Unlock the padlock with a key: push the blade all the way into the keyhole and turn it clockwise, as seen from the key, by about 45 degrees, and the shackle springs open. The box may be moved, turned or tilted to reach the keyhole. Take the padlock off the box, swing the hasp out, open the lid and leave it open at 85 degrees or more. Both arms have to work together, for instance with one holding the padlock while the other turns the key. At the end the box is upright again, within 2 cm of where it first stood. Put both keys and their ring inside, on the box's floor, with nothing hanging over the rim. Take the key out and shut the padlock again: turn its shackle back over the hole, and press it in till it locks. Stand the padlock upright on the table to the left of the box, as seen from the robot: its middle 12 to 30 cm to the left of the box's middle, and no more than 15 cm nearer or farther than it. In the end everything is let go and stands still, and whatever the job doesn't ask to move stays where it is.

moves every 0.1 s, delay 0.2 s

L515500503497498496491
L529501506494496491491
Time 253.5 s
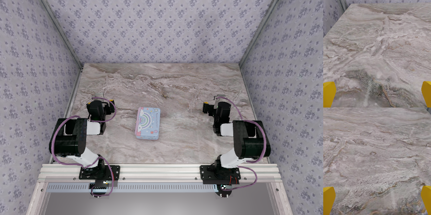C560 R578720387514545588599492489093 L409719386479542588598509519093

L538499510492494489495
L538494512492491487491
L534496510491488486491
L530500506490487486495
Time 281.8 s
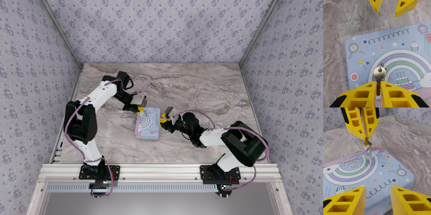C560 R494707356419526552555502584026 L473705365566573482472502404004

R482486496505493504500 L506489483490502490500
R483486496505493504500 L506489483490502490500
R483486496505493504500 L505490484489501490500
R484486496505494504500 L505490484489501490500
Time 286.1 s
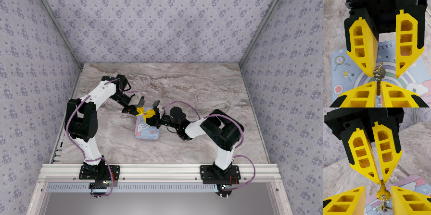C560 R475702358408513536538529588026 L473703360573562472469494405004

R501502501
R501502500
R501502500
R501502500
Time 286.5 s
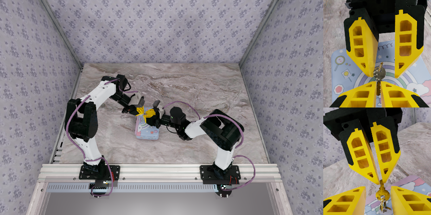C560 R475702359408513537539529587026 L473703360573562472469494405004

R500502500
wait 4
R501501500
R501502501
R501503502500499499494
R502503502501499500494
R501501502
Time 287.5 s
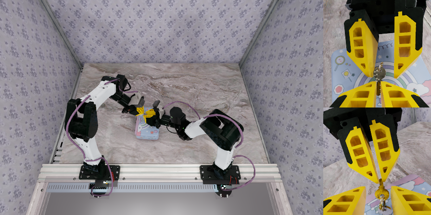C560 R475703359408514537539530587024 L473703360573562472469494405004

hold
R501497501
R501495501
R501495501
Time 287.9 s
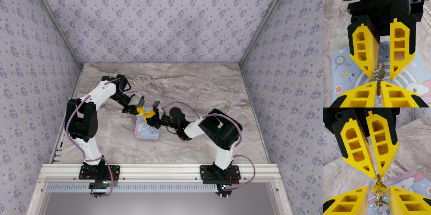C560 R475705359408515536539530587021 L473703360573562472469494405004

R501496501
R501497501
R501498500
hold
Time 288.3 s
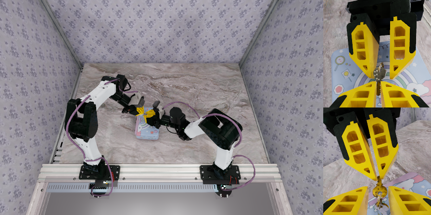C560 R475704359408514537539530587021 L473703360573562472469494405004

hold
hold
hold
hold
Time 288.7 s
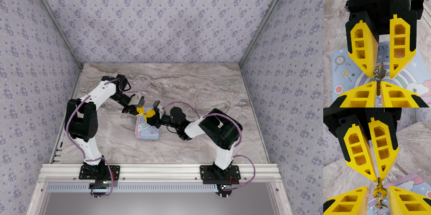C560 R475703359408513536538529588021 L473703360573562472469494405004

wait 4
R500500500499500499495
R500500500499500499495
R500501500499500499495
R499501500499500499495
R499500499499500499495
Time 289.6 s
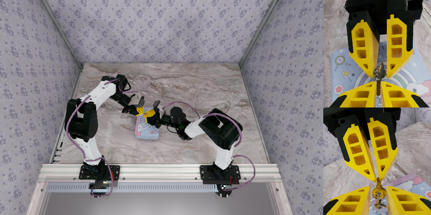C560 R475703359408513536538529588016 L473703360573562472469494405004

hold
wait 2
R500500500500500499509
hold
hold
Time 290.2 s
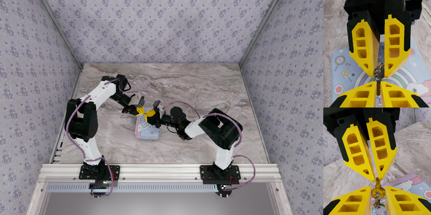C560 R475703359408513536539529588014 L473703360573562472469494405004

hold
hold
hold
hold
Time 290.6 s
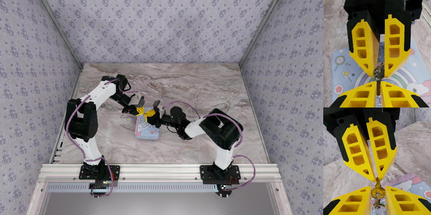C560 R475703359408514536539529588014 L473703360573562472469494405004

R500500500500500501490 L500499500501500500516
L500499500500500500516
R500499501500500501487 L500499500500500500510
R500498500501500501487
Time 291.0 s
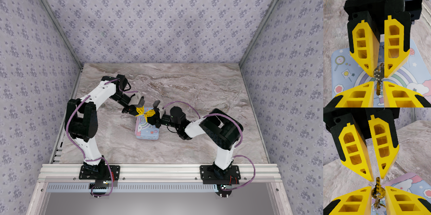C560 R475704359408515536539529587013 L473703360573562472469494405019

R500498500501500501487
R499497500
R513496497501505499490 L486503503501497497525
R527494493501510496490 L472507505501495495525
R536493491501513494490 L463510506500494493513
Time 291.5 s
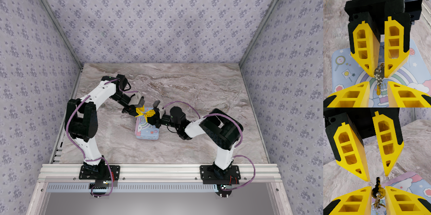C560 R475704359408515536539529587013 L473703361574562473469495405030

R540493493501515492490 L461516501499494491500
R540500496501517490490 L465520494498496490500
R543509496499518488490 L467526489496496489500
R546514497498519486490 L472532487496496488500
